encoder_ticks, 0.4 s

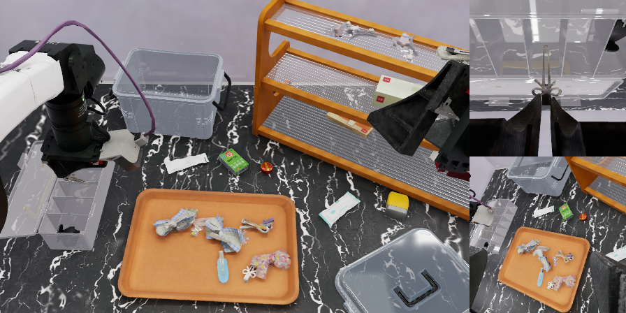R joints 5 47 63 -30 -21 27, 261 -205 362, 88 43 -21, 28 -82 -49, 92. L joints -8 116 100 -75 -5 83, 381 304 113, -1 10 -100, -100 1 1, 7. Camera -115 -3 734, 65 0 -76, 1 -100 0
2103,2581,2769,1709,1808,2350,92,1958,3369,3185,1191,1986,2995,7

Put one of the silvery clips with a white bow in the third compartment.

2103,2581,2769,1709,1808,2350,92,1955,3368,3088,1286,1985,2998,0
